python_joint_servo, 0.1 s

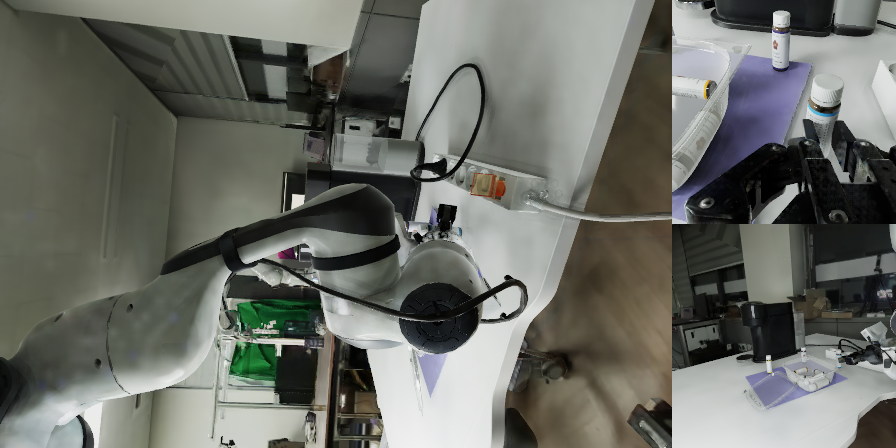R joints -14 43 -14 -127 137 112 15, 593 -185 53, 91 21 -36, 23 -97 0, 19. Camera 26 -475 310, 89 45 -10, -6 -11 -99
arm.servo_j([-0.253, 0.758, -0.252, -2.210, 2.387, 1.963, 0.263])
arm.gripper.move(0.019)

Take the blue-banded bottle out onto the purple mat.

arm.servo_j([-0.258, 0.799, -0.249, -2.185, 2.395, 1.946, 0.253])
arm.gripper.move(0.000)
